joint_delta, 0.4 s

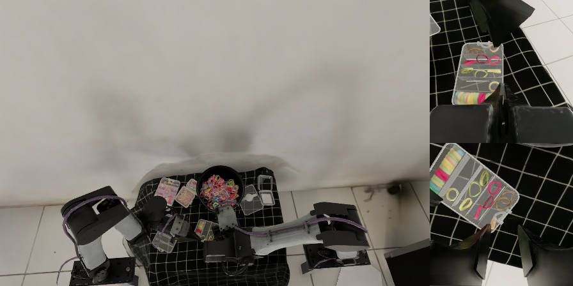R joints 89 110 69 -37 33 69, 69 -30 29, 54 17 -82, 28 -96 -1, 39. L joints -53 108 17 65 55 21, 81 74 26, -34 -91 -25, -94 35 1, 1. Camera -137 14 993, 54 -2 -84, -7 -100 -2

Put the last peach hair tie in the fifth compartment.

R491385336787473218501 L500500500500500500499
